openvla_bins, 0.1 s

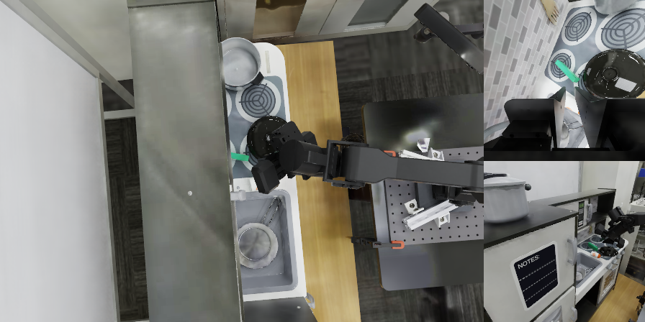R 52 -2 835, -64 -4 76, 69 -46 56, 14. Camera 1002, 0 -6 -100

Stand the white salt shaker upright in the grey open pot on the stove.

130 131 129 106 131 151 79
